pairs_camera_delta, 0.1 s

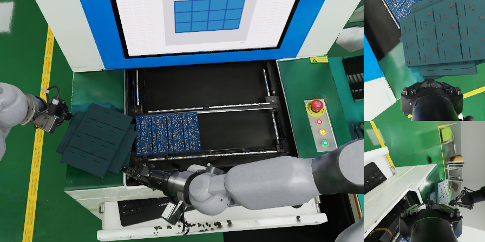R -167 138 972, -79 -11 60, -46 -55 -70, 0. L -334 -14 1048, 20 7 98, -44 90 3, 0. Camera 958, 0 -42 -91

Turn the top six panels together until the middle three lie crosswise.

R: position x=+0 y=+0 z=+0 rotation rx=+0.0 ry=+0.1 rz=+0.0 grip=+1 | L: position x=-5 y=-2 z=-1 rotation rx=+0.4 ry=-0.7 rz=+0.1
